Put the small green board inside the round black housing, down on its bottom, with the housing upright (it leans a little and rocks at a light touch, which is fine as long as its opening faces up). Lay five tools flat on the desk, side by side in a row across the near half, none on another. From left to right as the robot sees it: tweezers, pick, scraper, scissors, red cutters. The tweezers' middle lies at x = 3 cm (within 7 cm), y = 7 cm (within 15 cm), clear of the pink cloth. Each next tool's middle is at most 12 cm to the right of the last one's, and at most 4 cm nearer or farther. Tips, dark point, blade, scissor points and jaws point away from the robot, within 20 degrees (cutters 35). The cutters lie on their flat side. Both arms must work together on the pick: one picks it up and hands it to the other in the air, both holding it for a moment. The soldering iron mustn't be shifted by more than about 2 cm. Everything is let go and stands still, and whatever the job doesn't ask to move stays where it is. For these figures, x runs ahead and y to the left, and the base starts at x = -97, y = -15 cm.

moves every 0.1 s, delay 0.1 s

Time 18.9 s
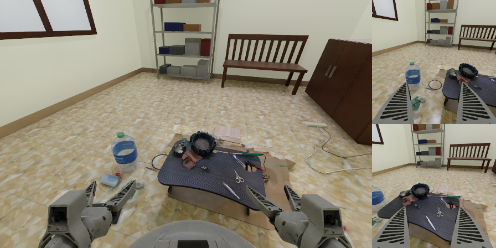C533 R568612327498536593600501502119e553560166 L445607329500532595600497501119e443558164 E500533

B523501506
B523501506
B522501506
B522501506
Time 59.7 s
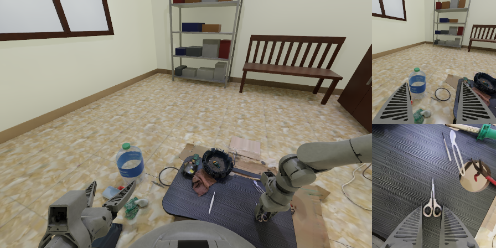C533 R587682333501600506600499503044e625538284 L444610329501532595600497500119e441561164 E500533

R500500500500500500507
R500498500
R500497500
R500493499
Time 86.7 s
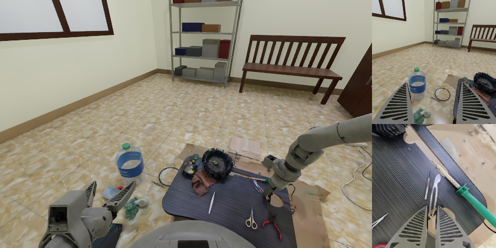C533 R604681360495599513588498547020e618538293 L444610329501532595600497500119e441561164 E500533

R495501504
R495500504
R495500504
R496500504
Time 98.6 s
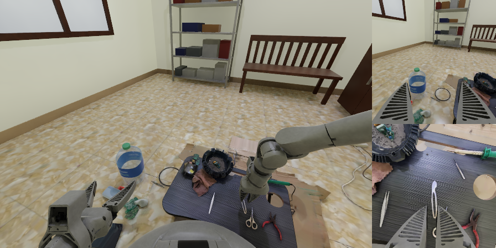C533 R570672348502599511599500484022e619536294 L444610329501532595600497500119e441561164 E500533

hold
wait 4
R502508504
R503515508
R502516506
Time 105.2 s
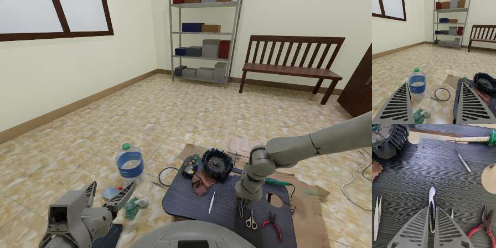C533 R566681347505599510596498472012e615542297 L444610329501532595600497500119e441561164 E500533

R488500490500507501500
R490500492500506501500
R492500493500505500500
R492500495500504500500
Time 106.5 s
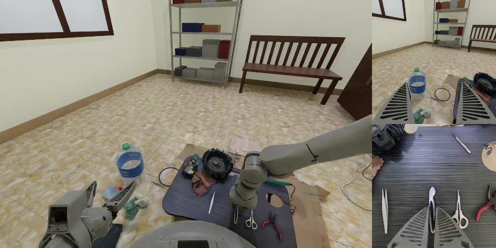C533 R560681341506599510592498460012e614544297 L444610329501532595600497500119e441561164 E500533

R499502501
R499501502
R499500502
R499500502
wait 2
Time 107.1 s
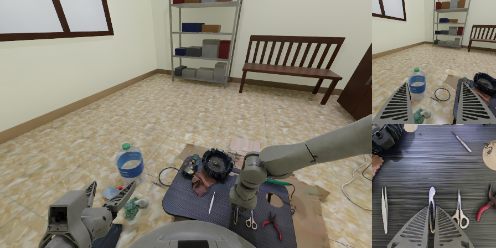C533 R559681341506599510592498460012e614544298 L444610329501532595600497500119e441561164 E500533

hold
hold
hold
R500501500500501500512 L512508505496502497460
R500501500500501500512 L525516509491504495460
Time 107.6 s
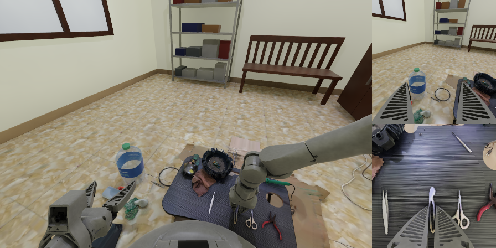C533 R559681341506599510591499460014e614544298 L444611329501533594600497500110e441563165 E500533

R500500500499500500508 L532516512490506494460
R500498500 L532514513491506494460
R500497499 L532514514491506494460
R500496499 L532513514491506494475
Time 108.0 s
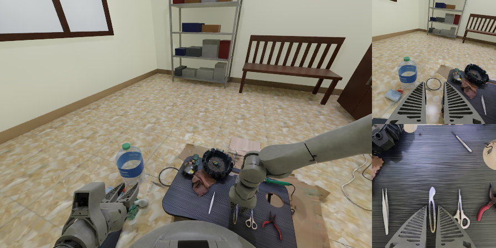C533 R559681341506599510591499459022e614544298 L455619332511546588599489494035e438577174 E500533

R501490499 L531512515491506494492
R502484500500499501500 L532513516490507494500
R503482501 L530511516491506495500
R512486505500494500500 L530512516494506495500e477525548
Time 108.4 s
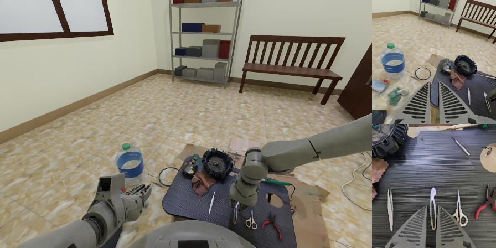C533 R559677342505599510592500460022e615542297 L468626336522558579597479488017e438596193 E500533

R511493504500494499500 L518507510495504497500
R515494508500493499500 L515513509491505498500e441506550
R518493509499491500500 L519517510489506498500e441505562
R523495513499489500500 L525521513486508497500e446506576
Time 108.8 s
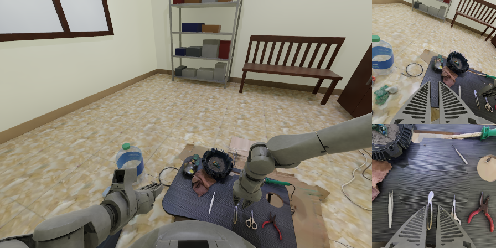C533 R563673344504599510595500468022e617539295 L478629339530561573595473484017e429602207 E500533

R525498514500488500500 L527524517485509497500e453504585
R524500512500489499500 L527523518485510497500e458499584
R525500511500489499500 L529523518485510497500e459491583
R526500512500487499500 L525522520487509498500e462482577
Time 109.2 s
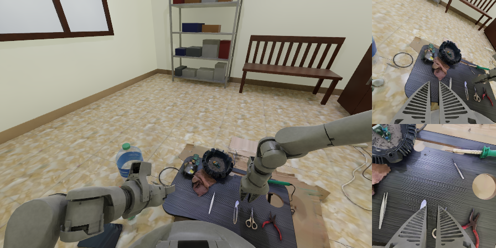C533 R571672349502599511599500484022e618536294 L490637342542570558590464478017e416603228 E500533

R524500511499488499500 L517517519491507499500
R524500511499489499500 L518515517491507499500
R526500512499488499500 L526515515490508497500e490481557
R524500510499489499500 L522513517492507498500e490478552
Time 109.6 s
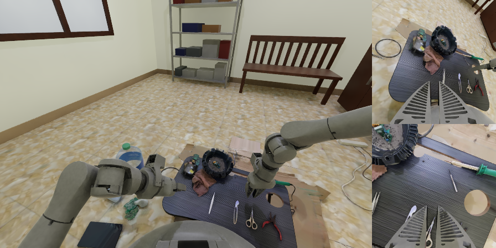C533 R580672354500599511600500501022e618535295 L501645346551576540586456474017e408598253 E500533

R524500510499489499500 L520512518492507498500
R525501510499488499500 L523513515491508497500
R524501509499489499500 L523510514492508497500e506480548
R515501504499494499500e500505500 L516504510496505498500e498479533
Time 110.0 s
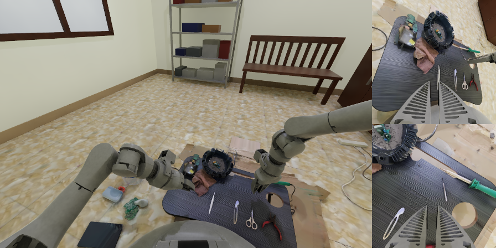C533 R588672360498599510598500518022e617534296 L511652350558578524581449471017e408591271 E500533

R513502502499495499500e500505499 L507503513498503500500
R513503502499495500500 L509506509496503500500
R513502503499495500500 L512506507496504499500e505483527
R512502501499496499500 L512503505497504499500e501481524
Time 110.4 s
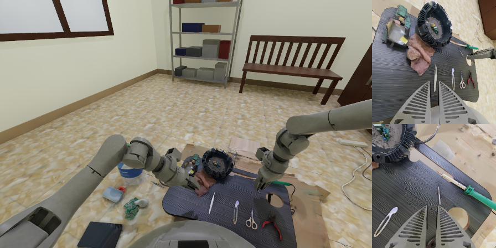C533 R592672362497599510597500525022e616535297 L516654352560578515578446469017e410585282 E500533

R511502499499496499500 L503502510499502500500
R509502499499497499500 L503501508499501500500
R508502499499498499500 L505503503498502500500e500486515
R508502499500498499500 L507503501498502499500e499483516
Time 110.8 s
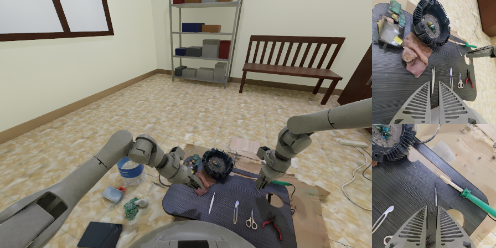C533 R594671364497599510595500530022e615535297 L519656353561578511577445468017e411580289 E500533

R509502498499498499500 L502500508499501499500
R507502500499498499500 L502501506
R507502500 L503502502499501500500
R506503497 L503502499e500491508
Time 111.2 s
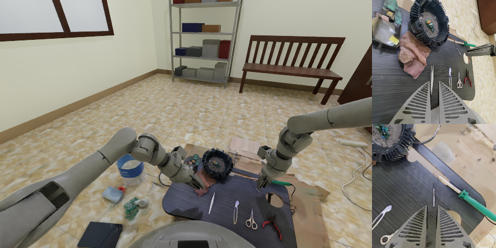C533 R596671365497599510595500532022e615535298 L521656355562578509576443468017e411576293 E500533

R505502496 Le498491507
R505502496 L498498504
R505502496 L500498502
R504502497
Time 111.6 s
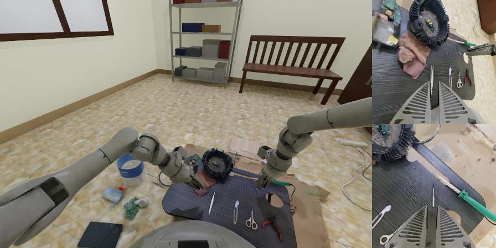C533 R596672364497600509595500532022e615535298 L521657355562578508576443468018e411574295 E500533

R502501498
R502501499
R502501499
hold
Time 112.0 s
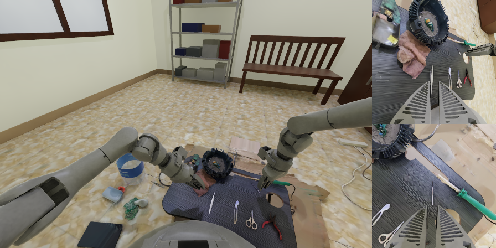C533 R597672364497600509595499532022e615536298 L521657355562578508576443468018e411574295 E500533

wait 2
R498509504500499500495
R497516507500500500495
R495515508
R492511510
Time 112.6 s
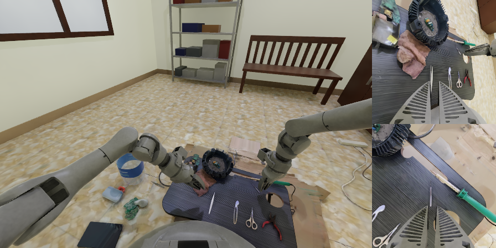C533 R598676364499600508594499533017e613538300 L521657355562578508576443468018e411574295 E500533

R491508510
R491507510
R492505508
R493504506
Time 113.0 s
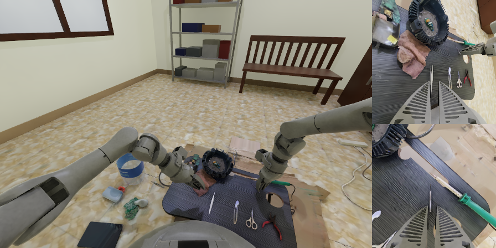C533 R597679367499600508594498533017e610541302 L521657355562578508576443468018e411574295 E500533

R494504504
R494503504
R494502504
R494501504
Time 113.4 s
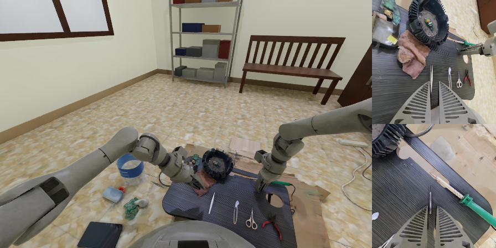C533 R597681367499600508594498533017e609542302 L521657355562578508576443468018e411574295 E500533

R494501504
R494501505
R494500505
R494500504
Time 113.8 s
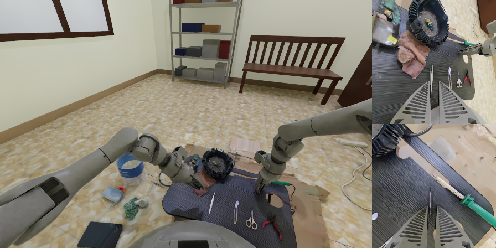C533 R597682367499600508594498533017e609543302 L521657355562578508576443468018e411574295 E500533

R494500504
R494500504
R496501502
R498501502
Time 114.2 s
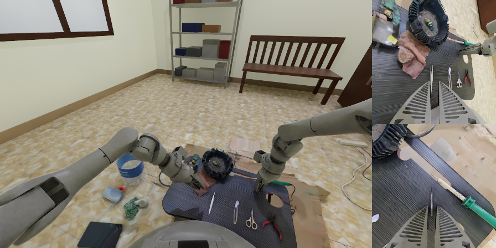C533 R596682368498600509595499533017e609543303 L521657355562578508576443468018e411574295 E500533

hold
R499501501
R499502501
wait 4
R500501501501500500483
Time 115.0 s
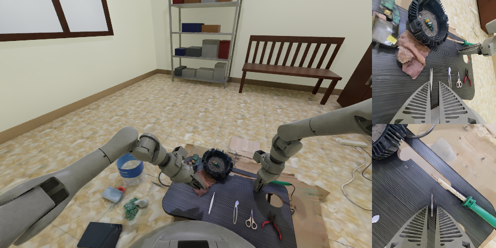C533 R596682368498600509595499532017e609544303 L521657355562578508576443468018e411574295 E500533

R500501501501500500483
hold
hold
hold
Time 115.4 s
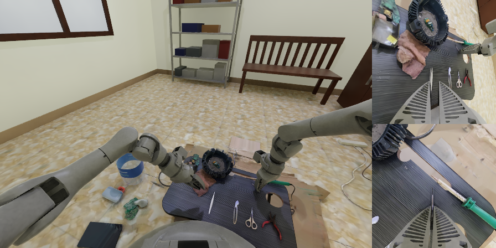C533 R596682368498600509595499532003e609543302 L521657355562578508576443468018e411574295 E500533

hold
R500499499
R500497499
R500494499
R501490500
R502486499
